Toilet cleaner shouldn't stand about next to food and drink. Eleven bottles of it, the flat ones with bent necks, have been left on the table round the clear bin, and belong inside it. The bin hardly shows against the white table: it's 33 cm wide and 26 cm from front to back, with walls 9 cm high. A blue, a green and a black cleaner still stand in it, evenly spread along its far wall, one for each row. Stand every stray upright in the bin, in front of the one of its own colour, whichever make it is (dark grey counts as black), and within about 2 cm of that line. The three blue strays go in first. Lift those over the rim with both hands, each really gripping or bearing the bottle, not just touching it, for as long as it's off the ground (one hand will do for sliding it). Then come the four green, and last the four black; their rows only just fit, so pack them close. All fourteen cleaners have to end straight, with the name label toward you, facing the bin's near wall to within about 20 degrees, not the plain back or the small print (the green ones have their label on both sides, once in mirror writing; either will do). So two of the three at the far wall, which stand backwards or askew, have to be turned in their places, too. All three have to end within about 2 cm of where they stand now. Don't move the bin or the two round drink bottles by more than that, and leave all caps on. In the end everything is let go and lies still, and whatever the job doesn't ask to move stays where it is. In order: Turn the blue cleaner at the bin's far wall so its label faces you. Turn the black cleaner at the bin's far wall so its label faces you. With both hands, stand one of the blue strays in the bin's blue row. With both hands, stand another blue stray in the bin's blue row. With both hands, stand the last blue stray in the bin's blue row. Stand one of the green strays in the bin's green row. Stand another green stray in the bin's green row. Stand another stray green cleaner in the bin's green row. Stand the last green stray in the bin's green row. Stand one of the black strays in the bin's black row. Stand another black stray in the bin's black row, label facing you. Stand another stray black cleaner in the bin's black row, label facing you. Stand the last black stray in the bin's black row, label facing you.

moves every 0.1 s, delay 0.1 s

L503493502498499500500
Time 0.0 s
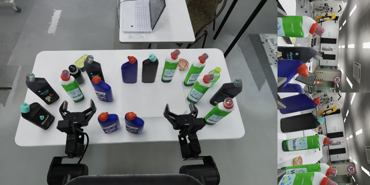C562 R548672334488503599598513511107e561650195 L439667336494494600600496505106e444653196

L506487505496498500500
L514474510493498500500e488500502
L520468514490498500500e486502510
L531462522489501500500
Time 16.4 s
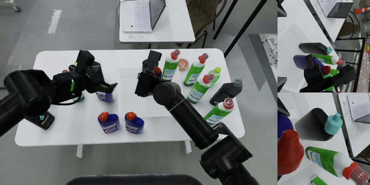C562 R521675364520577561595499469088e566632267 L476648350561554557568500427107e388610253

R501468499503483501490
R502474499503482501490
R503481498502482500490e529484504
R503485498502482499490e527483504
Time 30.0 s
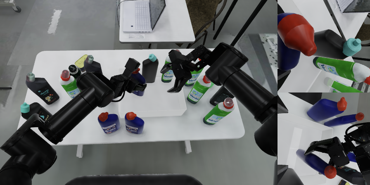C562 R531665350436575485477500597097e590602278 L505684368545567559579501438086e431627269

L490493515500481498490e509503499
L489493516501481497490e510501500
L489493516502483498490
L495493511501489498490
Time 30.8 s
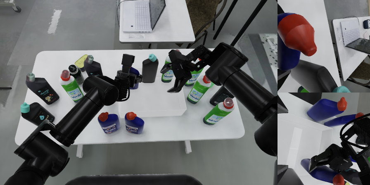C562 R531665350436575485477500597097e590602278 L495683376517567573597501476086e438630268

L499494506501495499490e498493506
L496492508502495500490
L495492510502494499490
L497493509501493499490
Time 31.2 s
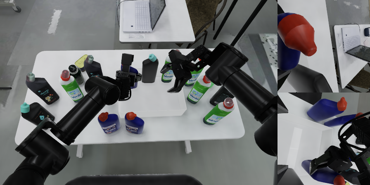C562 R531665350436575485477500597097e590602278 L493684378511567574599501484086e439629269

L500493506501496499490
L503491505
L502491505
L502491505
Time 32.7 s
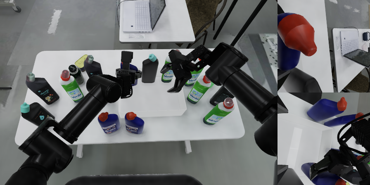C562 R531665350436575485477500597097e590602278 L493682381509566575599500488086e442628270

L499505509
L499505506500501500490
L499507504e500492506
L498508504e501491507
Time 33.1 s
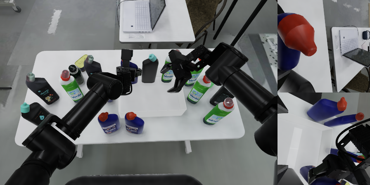C562 R531665350436575485477500597097e590602278 L494684384511565575599498487086e445625273

L496508505
L496506504
L499504501
L499503500
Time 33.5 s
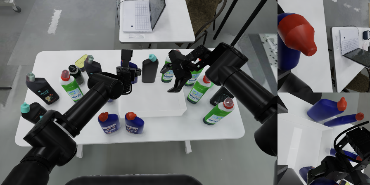C562 R531665350436575485477500597097e590602278 L493685386510565575599499487086e446622274

L498503499500501501514
L498503499500501501513
L498503499499500501511
L497507497
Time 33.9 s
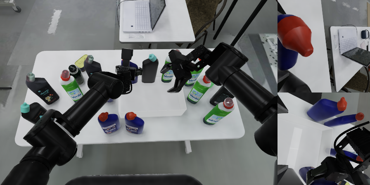C562 R531665350436575485477500597097e590602278 L494684387511564576599499486096e446622275

L498506497
L498504498
L498504498
L499503499
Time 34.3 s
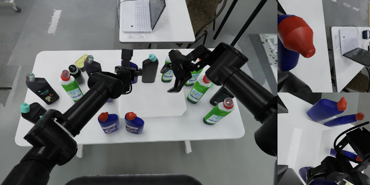C562 R531665350436575485477500597097e590602278 L493685386511565575599499486098e446622275

L499502499
hold
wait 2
R499500502500504501500 L499491489
R498501504499509502500 L497481479
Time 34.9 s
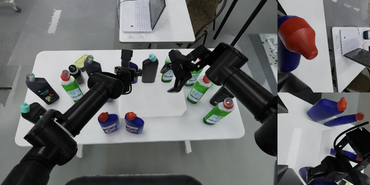C562 R531665350435575486478499598097e591602277 L493685385510566575599500487098e445623274

R497502505499513503500 L496481480
R496504506499516504500 L496484483
R496504506500517504500 L497486482500504500500
R497504506500518504500 L496485481499507500500
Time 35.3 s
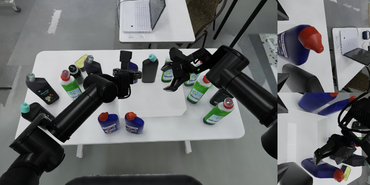C562 R529665354430572500499499600097e595603275 L492679377511566574599500485098e435626271

R496504505500518504500 L494488484499506500500e474495498
R496504505500517504500 L495490488499506500500e478494500
R496504505500517505500 L495489487499509501500
R496504506500518505500 L496485483498512501500
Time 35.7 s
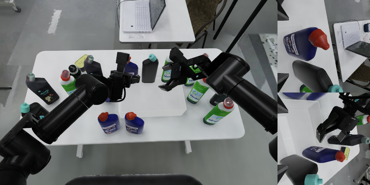C562 R527666358429567520526499597097e600605270 L491675370518568571597500475098e425625269

R496505505500518504500 L494483480498515501500
R495505505501517504500 L494482479498518501500
R495505505502517504509 L494484481499519502500
R495506504501518504509 L495485484500519502500
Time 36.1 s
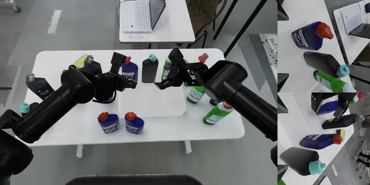C562 R525666362433562541551499586098e602608267 L490670360534571562588499453098e415621268

R494506504501517503507 L496488487500519502509
R494505505502517503500e494521490 L496489490500519502509
R492504505503517504500e492524490 L497490493500519502507
R491507503502517505500 L498492494500519501500
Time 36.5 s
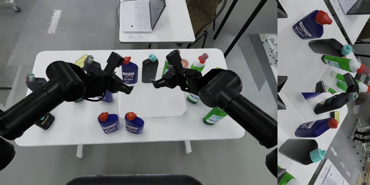C562 R525667366444557560572498569106e601614263 L490666354549573548571499430105e407613269

R491508503502517504500 L499493496501519501500
R491505505503517503500 L498495499501519501500
R490505504503517503500 L498496500500519501500
R490505505503517503500 L498497501501519501500
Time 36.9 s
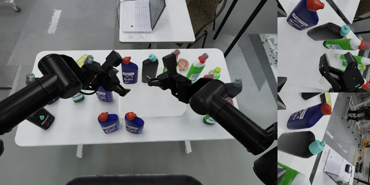C562 R523668369461552576588498547106e596622261 L490664351561573531547499412107e404606271

R490505505503517503500 L498497501501519501500
R490505505503518503500 L499498500500519501500
R491506505503517503500 L498498501501519501500
R490506505503516502500 L497499501501519501500
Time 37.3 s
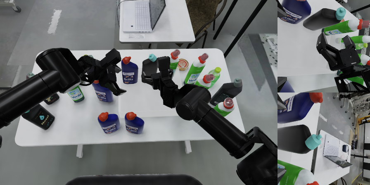C562 R522668373481546587598499522106e588629260 L490663350567573513520499402107e406602274

R492505504502514501500 L496501500501519501500
R491504503502511502500 L495501500501519501500
R495503501501506501500 L493502501500516502500
R497504499 L493503502501514502500
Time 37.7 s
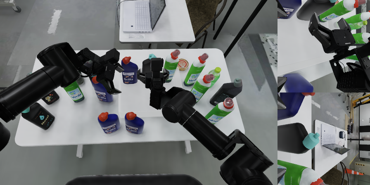C562 R520669375497542591600500503106e578634260 L488664349567574494491499400107e412601277

R500502499 L495502501501511501500e516505505
L494502501500509501500
L495502500500508500500
L496502501501505500500
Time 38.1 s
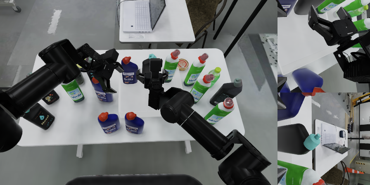C562 R519670375498542591600500502106e577634260 L486665348564575483475500403107e417602279

L498501501
hold
hold
hold
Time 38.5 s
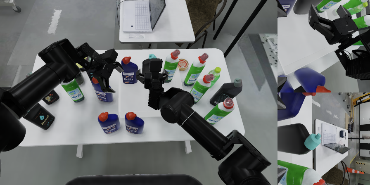C562 R519670374498542591600500502106e577634260 L485665348563575482472500404107e419603280

R499505511
R499510522
R499512530
R498512532
R498510527
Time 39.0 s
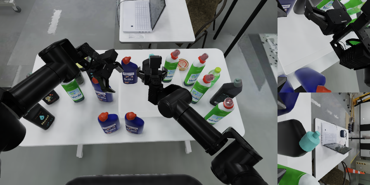C562 R520675383498543590600500502106e571633264 L485665348563575482472500404107e419603280

R497506522
R497502512501500500460
R498499505501500500460
R498499501500500500460
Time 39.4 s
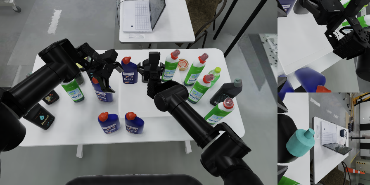C562 R519678390498542591600500502090e564631268 L485665348563575482472500404107e419603280

R499499501500500500460
R500499501500500500460
R500499501500499500460
R499491500
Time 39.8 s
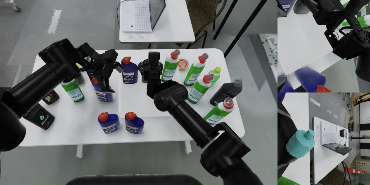C562 R519678390498542591600500502082e564630269 L485665348563575482472500404107e419603280

R499483499
R495483497501496500490
R492486495502493501490
R489492488502488501490
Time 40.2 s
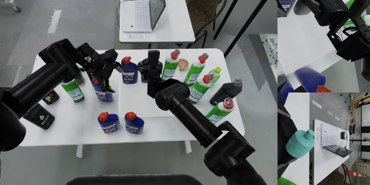C562 R517675388495543590600500506082e568630268 L485665348563575482472500404107e419603280

R485496482501484500490e527497495
R484497479501483500490e528495494
R484494479502482499490
R483492479502482500490
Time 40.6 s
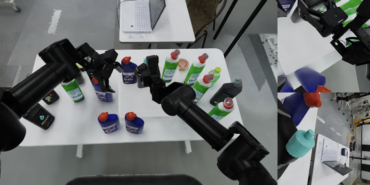C562 R510675380474544586596500529082e577629266 L485665348563575482472500404107e419603280

R483494478501481500490
R483494477501481500490
R483493478502482500490
R482492479502482501490
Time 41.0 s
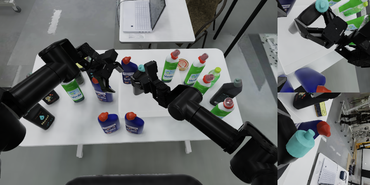C562 R503675369451544575584500554082e584627264 L485665348563575482472500404107e419603280

R482492478502482501490
R482491479502482501490
R483491481502483501490
R489491489502489501490
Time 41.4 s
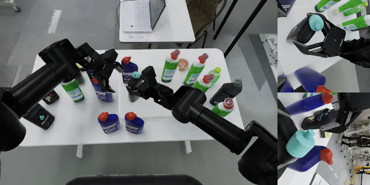C562 R495675358433544560566501575082e588625264 L485665348563575482472500404107e419603280

R491491492502491501490
R490492491502491501490
R491492492501492501490
R493493494501494501490
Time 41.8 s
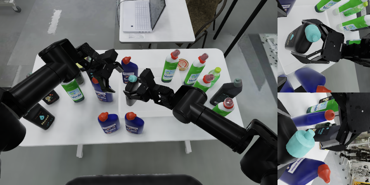C562 R491675353425543549555501583082e589624264 L485665348563575482472500404107e419603280

R495492497502495501490e499501499
R495493497502496501490
R494493497501496501490
R493494496501495501490
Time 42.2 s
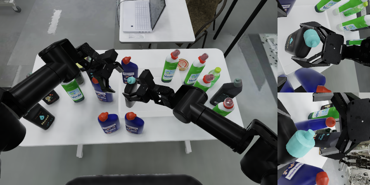C562 R490675350422543544549500587082e589624264 L485665348563575482472500404107e419603280

R493493496501496501490
R495493498501497501490
R496492500
R498492502
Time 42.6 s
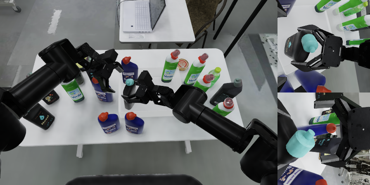C562 R488675348419544540545501589082e589624265 L485665348563575482472500404107e419603280

R498493503
R498493502
R498493502
R498494502
R499496502
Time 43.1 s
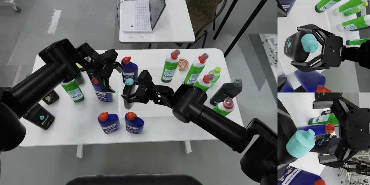C562 R488674348419543540544500590082e589624265 L485665348563575482472500404107e419603280

R499497501
R499498501
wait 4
R500503500
R501506500
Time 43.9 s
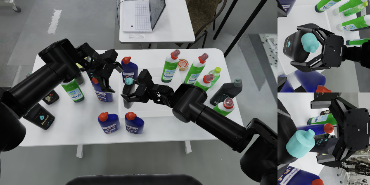C562 R488673349419542540544500590082e589624265 L485665348563575482472500404107e419603280

R501510499500501500490
R501510497
R500511496
R500511497
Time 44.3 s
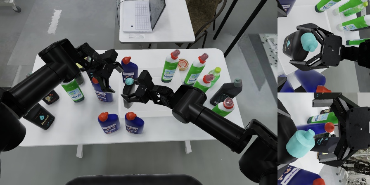C562 R488675349419542541545499589082e588625265 L485665348563575482472500404107e419603280

R500511497
R500508497
R500506497
R500505497499500500526
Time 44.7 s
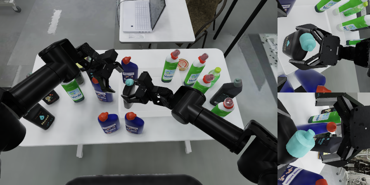C562 R488676349419542541545499589082e588625264 L485665348563575482472500404107e419603280

R500505497499500500526
R501505497499500499522
R502507497498500499508
R502506498
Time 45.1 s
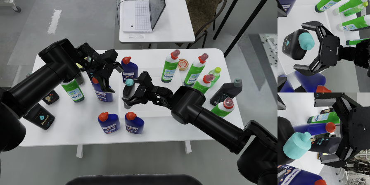C562 R487676349419541541545499589106e587625264 L485665348563575482472500404107e419603280

R502505498
R501503498
R501502499
hold
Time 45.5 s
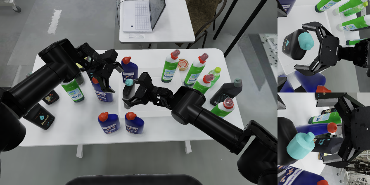C562 R488677349419542541545500589106e588625264 L485665348563575482472500404107e419603280

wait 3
R511495494
R522489488
R525488489 L507509500
R522488492 L515518499
R522488493 L521526496499501500500
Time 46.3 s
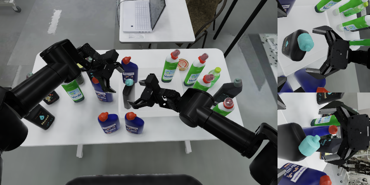C562 R495674344419542540545501589106e596623261 L487667349563575482472501404107e421604280

R524487494 L521529494
R529486493 L516523495
R532484492 L511516495
R532484493 L508512497
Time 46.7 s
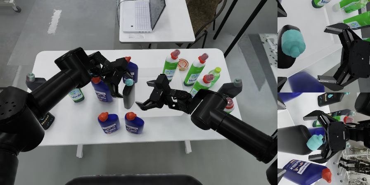C562 R505669341419542540545501589106e604619256 L495676347563575481471500404107e429608281

R532484493 L504507498500500500460
R533484492 L501503499500500500460
R534483492 L499501500500500500460
R522489495 L499502500500500500460
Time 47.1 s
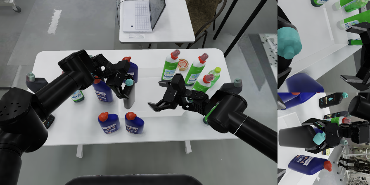C562 R519662337419542540545501589106e614612250 L496678347563575481471500404081e430609281

R521489496e511492486 L499494501500499501460
R524486492 L499486501500498501460
R519491496 L500485502500496500490
R507497499 L504486504501493498490
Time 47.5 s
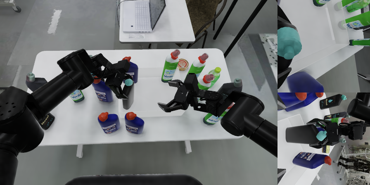C562 R526659335419542541545501589106e618608245 L495677346562576482474498404081e427608280

R499498500 L505489504501488498490
R499497500 L505489505501485499490
R499497501 L505490504501484499490
R499498501 L507490504501483498490
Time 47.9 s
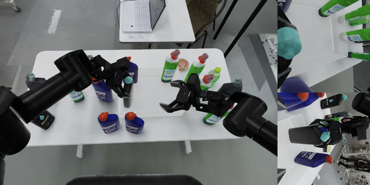C562 R527659335419542541545501589106e619607244 L496675349564577495493499400081e420607278

R500498501 L506490504500482498490
L506490504500482498490
L506490503501482498490
L506490503501482498490e495513492
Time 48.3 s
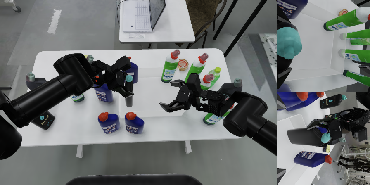C562 R527658335419542541545500589106e619607244 L497674351563576513522500402081e414608276

L506490502501483498490e499515492
L507490502501482498490
L507491501500482498490
L508490501500483498490
